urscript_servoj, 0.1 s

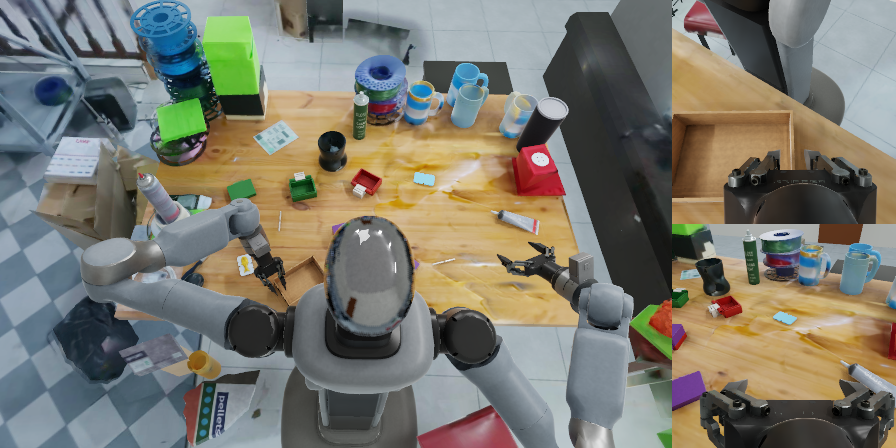R joints -129 52 107 123 50 -34 -51, 293 -446 218, 74 32 -60, 38 -92 -2, 103. L joints 137 19 -82 -115 -16 -21 73, 220 233 39, -42 -28 -86, -57 82 1, 29. Camera -190 39 1229, 48 2 -88, 2 -100 -1
servoj([-2.2518, 0.9083, 1.8753, 2.1424, 0.8679, -0.5945, -0.8969]) # right
rq_move(0) # right
servoj([2.3878, 0.3233, -1.4389, -2.0014, -0.2827, -0.3673, 1.2746]) # left
rq_move(184) # left

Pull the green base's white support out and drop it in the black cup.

servoj([2.3251, 0.3202, -1.4705, -1.9720, -0.3545, -0.3747, 1.3622]) # left
rq_move(173) # left
